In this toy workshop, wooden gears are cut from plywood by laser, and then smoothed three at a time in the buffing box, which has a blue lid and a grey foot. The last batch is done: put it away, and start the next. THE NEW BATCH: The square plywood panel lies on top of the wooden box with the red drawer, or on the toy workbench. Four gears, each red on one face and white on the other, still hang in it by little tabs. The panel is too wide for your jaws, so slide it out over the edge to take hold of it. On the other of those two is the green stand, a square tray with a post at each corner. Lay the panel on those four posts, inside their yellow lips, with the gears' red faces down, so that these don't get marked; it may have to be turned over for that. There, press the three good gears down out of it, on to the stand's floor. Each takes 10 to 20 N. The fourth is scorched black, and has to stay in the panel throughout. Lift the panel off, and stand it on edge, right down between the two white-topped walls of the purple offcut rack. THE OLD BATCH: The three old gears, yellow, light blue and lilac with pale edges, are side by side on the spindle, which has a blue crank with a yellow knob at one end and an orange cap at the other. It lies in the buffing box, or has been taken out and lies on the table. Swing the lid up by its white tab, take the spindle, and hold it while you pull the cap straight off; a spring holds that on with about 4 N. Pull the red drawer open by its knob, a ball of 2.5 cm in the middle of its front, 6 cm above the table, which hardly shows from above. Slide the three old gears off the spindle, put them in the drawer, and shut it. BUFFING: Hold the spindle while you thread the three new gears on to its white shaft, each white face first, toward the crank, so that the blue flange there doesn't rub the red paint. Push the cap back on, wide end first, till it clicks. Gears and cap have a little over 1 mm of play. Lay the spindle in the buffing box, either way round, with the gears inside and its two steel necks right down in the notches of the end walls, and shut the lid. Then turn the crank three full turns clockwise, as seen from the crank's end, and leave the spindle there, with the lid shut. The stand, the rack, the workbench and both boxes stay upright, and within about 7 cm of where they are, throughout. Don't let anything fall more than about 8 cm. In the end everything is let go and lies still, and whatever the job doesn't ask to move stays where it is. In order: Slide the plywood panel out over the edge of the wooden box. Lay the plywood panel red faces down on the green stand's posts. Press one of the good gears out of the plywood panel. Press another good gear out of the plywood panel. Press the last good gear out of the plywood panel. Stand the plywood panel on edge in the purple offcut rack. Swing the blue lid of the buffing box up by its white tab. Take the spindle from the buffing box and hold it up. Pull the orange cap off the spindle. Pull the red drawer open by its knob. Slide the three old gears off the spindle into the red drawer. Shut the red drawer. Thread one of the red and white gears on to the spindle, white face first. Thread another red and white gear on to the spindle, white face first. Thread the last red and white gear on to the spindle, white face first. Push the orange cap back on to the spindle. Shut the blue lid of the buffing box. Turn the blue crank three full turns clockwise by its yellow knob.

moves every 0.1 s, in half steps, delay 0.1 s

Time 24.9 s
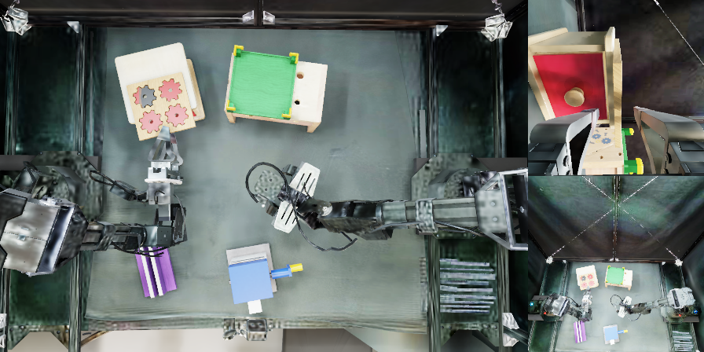C587 R507711256456585531454508412064 L452691288492497600496600503041

L499498508
L499498504
L498498504
L498498504
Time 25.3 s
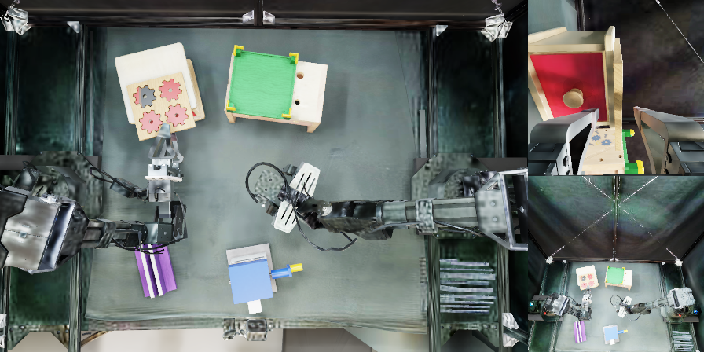C587 R507711256456585531454508412064 L452691290492497600496600503041

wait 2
L500498502499500496460
L498498502498500498460
L500500500500500498474
L500500500500500500493
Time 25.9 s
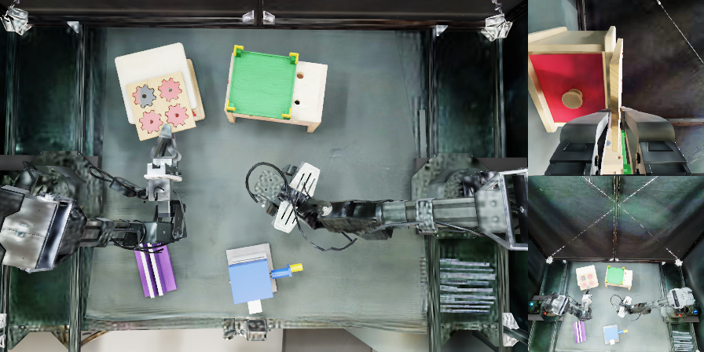C587 R507711256456585531454508412064 L452691290492498600497600502008

L500500500500500500493
L500500500500500500493
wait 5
R518486486 L503472492
R534474470 L504442486501500496493
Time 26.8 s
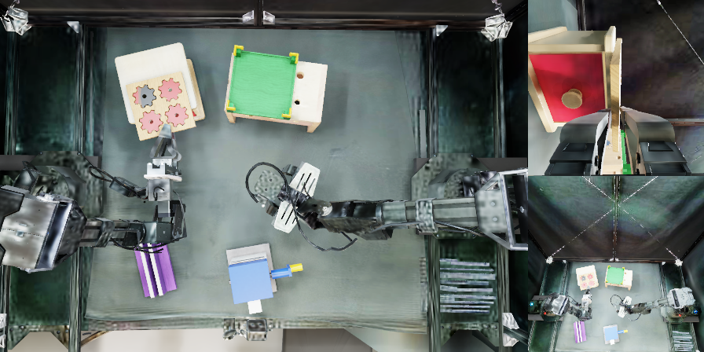C587 R507711256456585531454508412064 L452691290492498600498600502008

R539468467 L504436484
R544462457 L508450483500502486493
R552460456 L514462486499502476493
R555458453 L516466486498502471493
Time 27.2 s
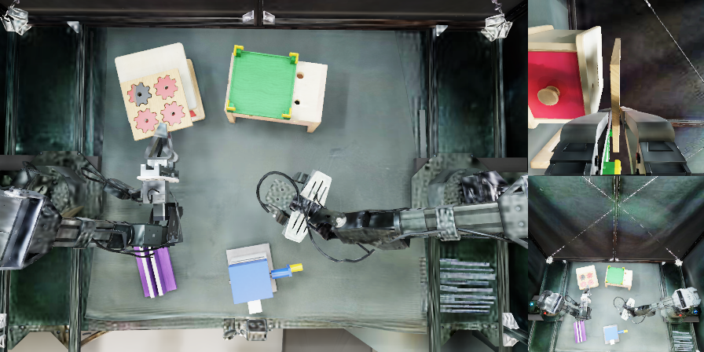C587 R513705251457585531454509412064 L452682289492498600502600502008

R555458453 L518468486498504467493
R558458453 L520472486498504467493
R556460455 L520474488498504467493
R558460453 L520474488498504467493
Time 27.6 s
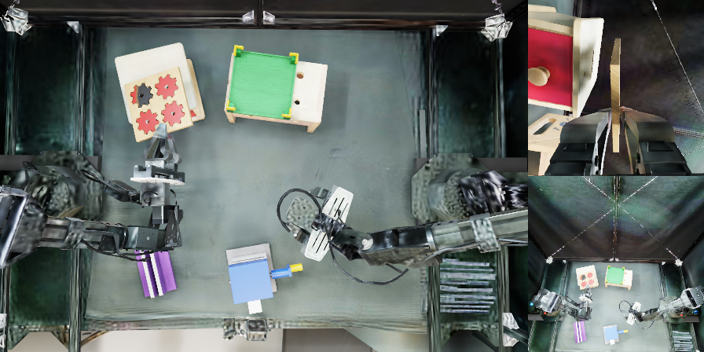C587 R522698243456584531454509412064 L454678288493501600520598501008

R560460453 L518472488498504467493
R558460457 L518474488498504467493
R558462457498500498500 L520470488499504464493
R560462457 L522468489497504459493
